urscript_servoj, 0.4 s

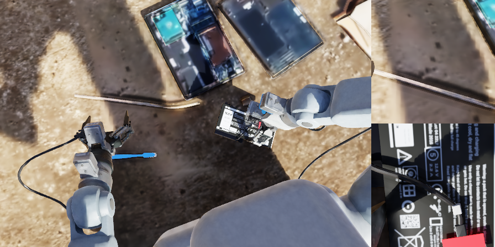R joints -16 28 -78 103 60 -24 2, 258 -194 89, 10 34 -94, 79 -60 -13, 85. L joints 92 -66 -26 -116 -28 28 2, 410 175 243, 77 -30 -57, -24 -95 18, 101. Camera 130 62 1452, 15 -6 -99, -35 -94 0
servoj([-0.2778, 0.4855, -1.3540, 1.7918, 1.0455, -0.4129, 0.0315]) # right
rq_move(42) # right
servoj([1.6035, -1.1484, -0.4547, -2.0279, -0.4847, 0.4964, 0.0322]) # left
rq_move(0) # left

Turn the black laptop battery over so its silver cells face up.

servoj([-0.3374, 0.3966, -1.3200, 1.7391, 1.1563, -0.1212, -0.1687]) # right
rq_move(89) # right
servoj([1.5948, -1.0391, -0.4631, -1.9641, -0.6984, 0.5154, 0.2457]) # left
